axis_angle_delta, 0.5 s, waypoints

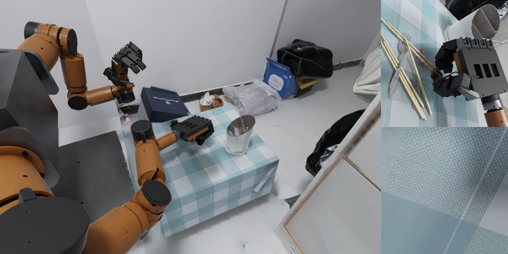R 554 -40 10, 12 -9 -99, -94 32 -14, 10, tips -97 -83 139, -82 -95 139, -54 -104 135, -37 -90 43, -19 -109 35. L 340 167 305, 29 -82 -50, 59 -26 77, 84, tips -95 67 155, -127 154 152, -103 174 151, -37 90 43, -19 109 35. Camera 223 -673 794, 30 65 -70, 91 -42 0

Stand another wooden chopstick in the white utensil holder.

right position: -0.6 -1.5 0.0; gripper: 0.9; index: 0.1 0.1 0.0; ring: 0.0 0.0 0.0; little: 0.0 0.0 0.0
left position: 0.0 0.0 0.0; rotation: -0.09 -1.00 -0.01 0.1; gripper: 8.4; thumb: 0.1 0.1 -0.1; index: 0.0 0.0 0.0; middle: -0.1 0.1 0.0; ring: 0.0 0.0 0.0
